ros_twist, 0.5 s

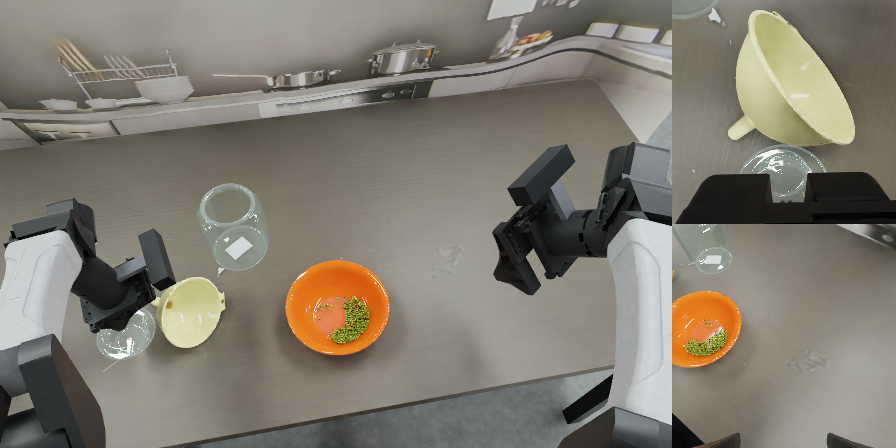R 318 -314 213, 55 38 -74, 58 -82 1, 74. L 387 294 70, 5 -21 -98, -97 -26 0, 2. Camera -1 2 824, 57 -10 -82, -17 -99 0

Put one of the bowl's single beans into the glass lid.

right_twist: {linear: {x: 0.000, y: 0.000, z: 0.000}, angular: {x: 0.00, y: 0.00, z: 0.00}}
right_gripper: {position: 0.074}
left_twist: {linear: {x: 0.000, y: -0.002, z: -0.013}, angular: {x: 0.02, y: 0.00, z: 0.35}}
left_gripper: {position: 0.000}
